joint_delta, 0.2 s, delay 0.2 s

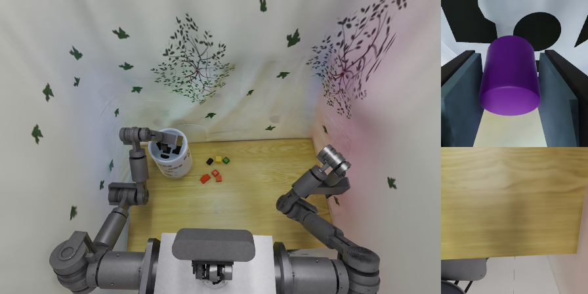R joints -52 107 121 -116 133 -133 125, 319 -411 231, 0 -1 -100, 2 -100 1, 82. L joints 25 95 86 71 1 -108 11, 559 240 268, 46 -10 -88, 20 98 0, 27. Camera -19 -18 1266, 48 2 -88, 3 -100 -1

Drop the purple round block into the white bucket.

L511485493487491520513488
